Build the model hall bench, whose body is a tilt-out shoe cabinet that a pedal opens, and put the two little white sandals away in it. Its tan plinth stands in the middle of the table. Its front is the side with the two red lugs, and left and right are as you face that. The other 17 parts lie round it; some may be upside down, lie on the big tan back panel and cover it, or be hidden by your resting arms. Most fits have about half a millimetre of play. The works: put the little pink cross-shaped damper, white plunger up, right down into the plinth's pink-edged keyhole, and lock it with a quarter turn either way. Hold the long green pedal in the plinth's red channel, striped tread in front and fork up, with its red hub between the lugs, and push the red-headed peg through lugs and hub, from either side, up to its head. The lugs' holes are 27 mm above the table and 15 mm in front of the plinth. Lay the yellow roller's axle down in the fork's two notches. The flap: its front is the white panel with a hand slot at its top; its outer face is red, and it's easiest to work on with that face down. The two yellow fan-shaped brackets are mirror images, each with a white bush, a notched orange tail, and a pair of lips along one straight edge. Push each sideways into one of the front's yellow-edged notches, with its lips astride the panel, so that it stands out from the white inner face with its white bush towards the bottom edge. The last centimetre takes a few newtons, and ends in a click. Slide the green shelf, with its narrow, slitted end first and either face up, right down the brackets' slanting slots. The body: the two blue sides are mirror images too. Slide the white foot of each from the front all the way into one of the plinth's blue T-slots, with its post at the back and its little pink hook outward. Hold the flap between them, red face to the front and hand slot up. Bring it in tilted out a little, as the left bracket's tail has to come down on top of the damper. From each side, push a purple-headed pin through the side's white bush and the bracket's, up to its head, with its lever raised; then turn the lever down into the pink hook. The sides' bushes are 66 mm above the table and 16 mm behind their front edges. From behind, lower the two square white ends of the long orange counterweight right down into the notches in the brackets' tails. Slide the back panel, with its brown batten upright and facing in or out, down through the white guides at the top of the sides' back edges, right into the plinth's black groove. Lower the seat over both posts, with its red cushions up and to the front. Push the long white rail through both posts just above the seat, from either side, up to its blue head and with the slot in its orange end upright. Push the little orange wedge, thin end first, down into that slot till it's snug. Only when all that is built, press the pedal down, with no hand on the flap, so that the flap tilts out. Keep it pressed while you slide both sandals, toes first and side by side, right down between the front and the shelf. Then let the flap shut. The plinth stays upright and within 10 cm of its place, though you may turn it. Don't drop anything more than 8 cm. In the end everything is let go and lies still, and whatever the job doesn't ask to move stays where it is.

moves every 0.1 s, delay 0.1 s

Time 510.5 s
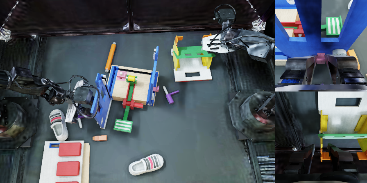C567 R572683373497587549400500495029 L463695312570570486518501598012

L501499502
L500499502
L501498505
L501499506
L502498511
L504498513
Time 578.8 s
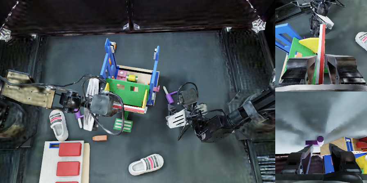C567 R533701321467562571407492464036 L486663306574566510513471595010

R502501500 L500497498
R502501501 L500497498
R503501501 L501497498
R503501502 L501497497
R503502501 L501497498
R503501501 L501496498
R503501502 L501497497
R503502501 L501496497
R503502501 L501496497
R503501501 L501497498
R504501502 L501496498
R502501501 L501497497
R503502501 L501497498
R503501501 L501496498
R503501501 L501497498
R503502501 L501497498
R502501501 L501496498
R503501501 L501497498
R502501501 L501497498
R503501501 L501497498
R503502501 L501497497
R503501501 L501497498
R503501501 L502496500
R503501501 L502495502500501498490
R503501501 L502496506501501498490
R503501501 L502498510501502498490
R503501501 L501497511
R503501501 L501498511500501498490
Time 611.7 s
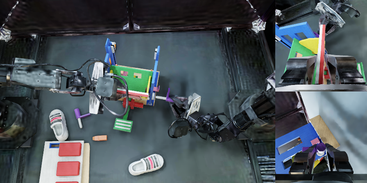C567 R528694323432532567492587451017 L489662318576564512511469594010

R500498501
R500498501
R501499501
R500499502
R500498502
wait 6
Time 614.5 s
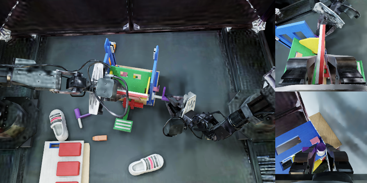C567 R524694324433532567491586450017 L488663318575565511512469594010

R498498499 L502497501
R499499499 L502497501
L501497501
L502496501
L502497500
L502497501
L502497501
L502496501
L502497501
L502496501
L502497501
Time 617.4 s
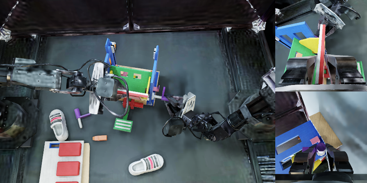C567 R524694324433531567490586450017 L489663318575565511512469594011

R497503499501500499490
R499504499
R500502500
R500500500500500499490
hold
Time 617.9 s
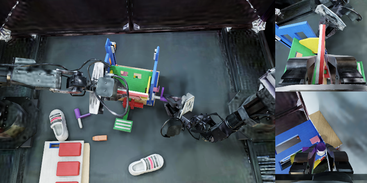C567 R523694324433530568489587451017 L489663318576565511512469594011

hold
hold
hold
hold
hold
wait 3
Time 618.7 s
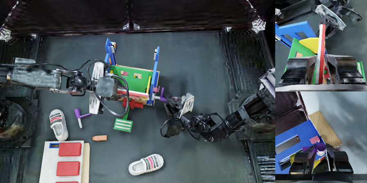C567 R523694324433531568490586451017 L489663318576564511512469594010

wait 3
R501502500 L498505499
R501503500 L497511499500500501490
R500503500 L496512500
R500503502 L496511500
R499503504501501499490 L496510500
R499503504 L497506499
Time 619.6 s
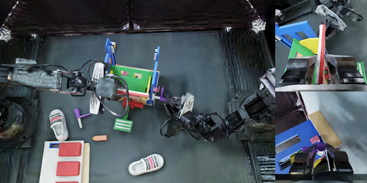C567 R523694324433531568490587451017 L489663318576564512512468594010

R499503503 L498503499500500501490
R499503503 L499500499
R499503503 L499499499
R498503503
R498503503
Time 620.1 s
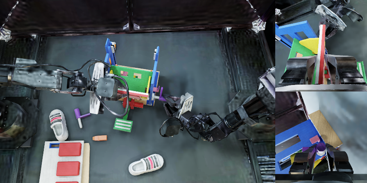C567 R522694324433530568490587451017 L489663318576564512512469594010

R499503503
R499503503
R499501501
R499499500500500500490
hold
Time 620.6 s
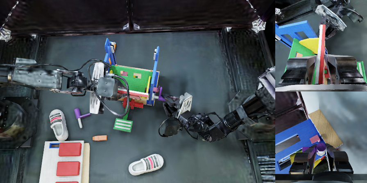C567 R521694324433530568490587451017 L489663318575565512512469594010

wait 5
R498502501
R499504504499501500490
R497504504
R495503503500501499490
R495503504
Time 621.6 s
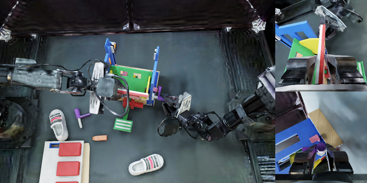C567 R520694325433531567490586450017 L489663318576564512512469594010

R495503504
R494503504
R495503504
R496504503
R497504503
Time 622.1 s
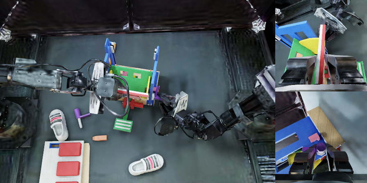C567 R517694325433531567489586450017 L489663318575564512512469594010

R498502501
R498500499501500500490
hold
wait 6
R501502502496500500490
R503503504492500501490
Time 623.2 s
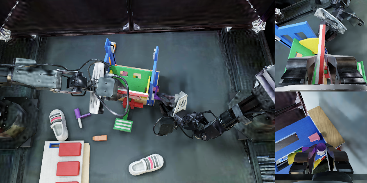C567 R517694325433531568490586450017 L489663318576564512512469594010

R503503503483500503490
R503503502476500504490
R503503501471500505490
R503503502469500505490
R503503502469500505490
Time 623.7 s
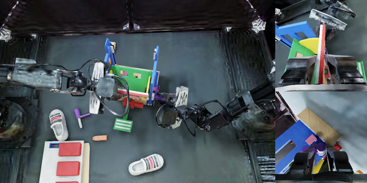C567 R517694325430546555484565426017 L489663318576564512512469594010

R503503502469500505490
R504504502472500504490
R504504501475500503490
R504504501479500502490
R504504502483499502490
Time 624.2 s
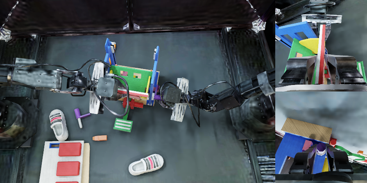C567 R517694325426558533480527406017 L489663318576564512512469594010

R505504502486499501490
R504505502488499500490
R504504502492499500490
R505504502495499499490
R502502500498499499490
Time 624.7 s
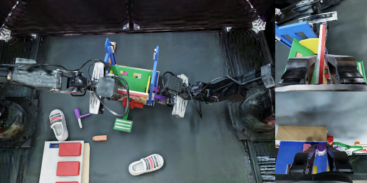C567 R517694325423561517480502402017 L489663318575564512512469594010

R498499500500499500490
hold
hold
hold
hold
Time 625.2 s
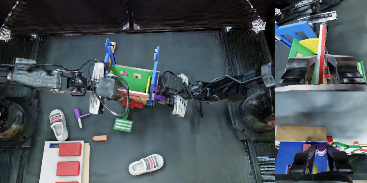C567 R517694325423562516481502402017 L489663318576564512512469594010

R499500500500500500514
R500501500500500500512
R500501500500500500509
hold
R501502499
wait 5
R505501500500500499500
R509502498500500498500
R516497497
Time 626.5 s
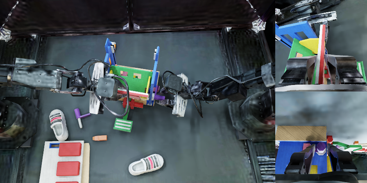C567 R517694325423562516480501402027 L489663318576564512512469594010

R521490496501499498500
R524484493504495498500
R526482491507491497500
R519480492514485496500
R512478493519479495500
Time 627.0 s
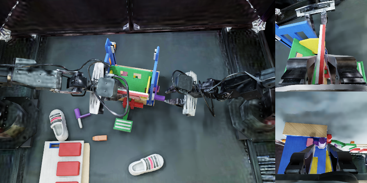C567 R525688324423562516487509401027 L489663318576564512512469594010

R507480493522476494500
R502481493525474494500
R497479493527472494500
R494480492527472493500
R492481493528472493500
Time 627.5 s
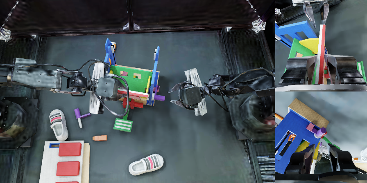C567 R527679320424564509527544414027 L489663318576564512512469594010

R491481492528472493500
R490482492527472493500
R490484492527472492500
R489484493526472492500
R488485493527472491500
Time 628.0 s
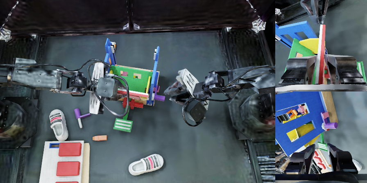C567 R523672318428569506562568461027 L489663318576564512512469594010

R488485493526473491500
R487485492526473491500
R487485493527473491500
R486486494527473490500
R486487494527473490500
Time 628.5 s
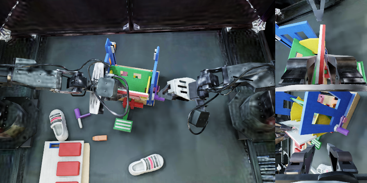C567 R518665315434575507575563520027 L489663318576564512512469594010

R486486495527473490500
R485487495527473489500
R484486494527474489500
R484487496527474488500
R483488496527474487500
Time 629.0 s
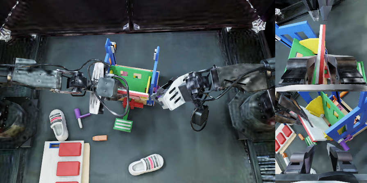C567 R512660314442580514562533571027 L489663318576564512512469594010

R482491498527474486500
R482493498527475485500
R484497500526478484500
R486500501524480484500
R490502502518485488500
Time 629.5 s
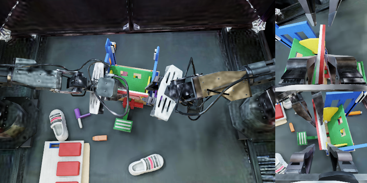C567 R505657313451583525535493593027 L489663318576564512512469594010

R494500502512490492500
R497497501506495496500
R499494499503497499500
R500494498
R500495498
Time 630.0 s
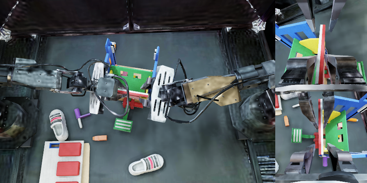C567 R502658314456584532521475595027 L489663318576564512512469594010

R501496499
R501495499
R501496499
R500496499
R501496499
R501495500
R501496499
R500496499
R501496499
R501497499
R501495499
R501496499
R501496499
R501496499
R500496499
R500496499
R501495499
R501496499
R501496500
R500496499
R501496500
R501497499
R501495499
R499499500
R498502502502498499500
R496508504502498499500
R496512507
R498514509
R500509508
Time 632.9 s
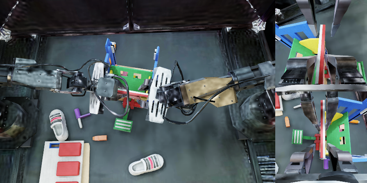C567 R500660313455583531519475595027 L489663318576564512512469594010

R501509507502500498500
R500509505
R500510506
R501507505
R502506505
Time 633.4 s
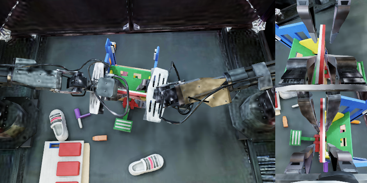C567 R498664315455583532518474595027 L489663318576564512512469594010

R502505505
R501502504
R501498502501500499500
R501497502
R501497502
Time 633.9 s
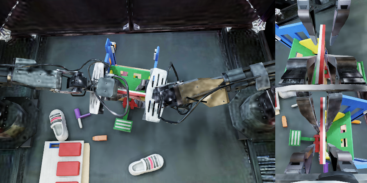C567 R498665315455584532518474595027 L489663318576564512512469594010

R501498503
R500497502
R500497502
R501498502
R501498502
hold
R501498503
R501498502
R501498502
R501498502
R501498502
R500499502
R500499502
R500499502
R500498502
R501498502
R500498502
R501498502
R501498502
R501498502
R500499502
R501498503
R501498502
R500498501501500500473
R500498501501500500473
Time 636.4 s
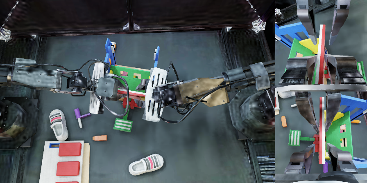C567 R498664316455584532519474595027 L489663318576564512512469594010

R501500501500500500486
R500498501500500501490
R500498500500500500490
R500499500500500500490
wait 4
L500498500500500499520
L501495499500501499520
L501495499500501499515
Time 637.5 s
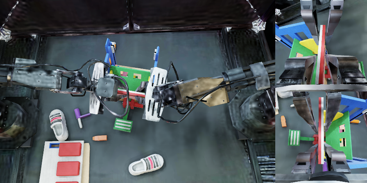C567 R498664316456584532519474595011 L489663318576564512512468594020

L500497501
R500498500 L500499502
hold
hold
hold
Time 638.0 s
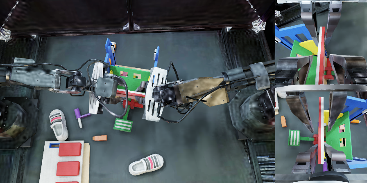C567 R498664316456584532519474595011 L489662317576564511513469594029

L500501502500499501506
L499502501500499501506
L499491501
L498481500
L496471499500500499500
L493468496501501498500
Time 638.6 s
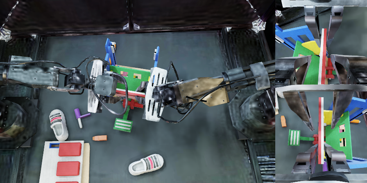C567 R498664316456584532519474595011 L488658318576564512512468594034

R499498500 L487470497505503495500
L483472500508503493500
L475485506514505489500
L468496510518507487500
L463513512520509488500
